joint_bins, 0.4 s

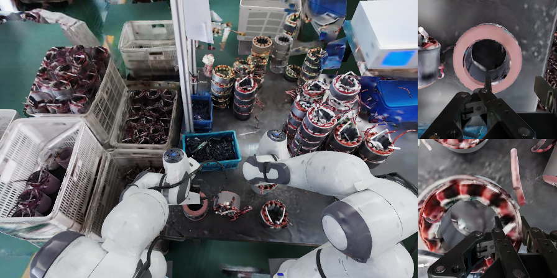R joints 24 -6 -7 -152 9 146 0, 391 -165 112, -4 9 -99, -14 99 10, 25. L joints 4 -22 -34 -163 -24 143 -10, 318 144 129, -1 -5 -100, 0 100 -5, 58. Camera -99 47 1163, 57 -1 -82, -2 -100 -1

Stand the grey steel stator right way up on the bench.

129 138 128 129 121 136 136 1 127 129 129 128 129 128 127 167
